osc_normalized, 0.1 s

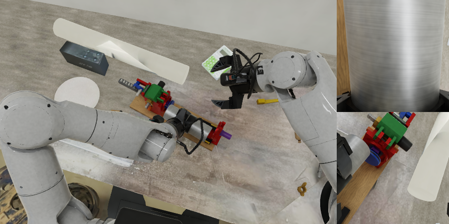R 487 -94 330, 18 58 -79, 89 24 38, 88. L 422 -14 134, 61 -24 -76, 72 -25 65, 68. Camera 105 -29 965, 38 9 -92, 23 -97 0

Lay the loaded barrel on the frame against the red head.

[-0.071, 0.093, -0.027, -0.062, 0.079, -0.058, -0.98, 0.056, -0.023, -0.019, -0.006, -0.031, 0.025, 0.41]
